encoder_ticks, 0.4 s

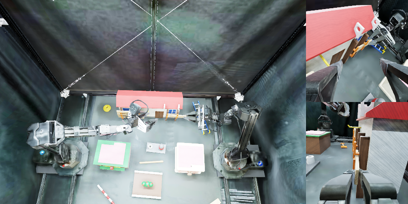R joints -80 25 55 -76 -87 6, 241 -205 98, 6 100 -1, 100 -6 6, 4. L joints 15 -1 29 103 17 -137, 190 -3 212, 51 -77 -39, -65 -64 40, 64. Camera -216 4 1238, 43 -1 -90, 2 -100 2
1141,2335,2672,1188,1053,2120,4,2219,2032,2376,3218,2246,487,64

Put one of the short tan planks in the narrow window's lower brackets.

1153,2337,2661,1192,1056,2122,1,2219,2032,2376,3218,2246,487,64
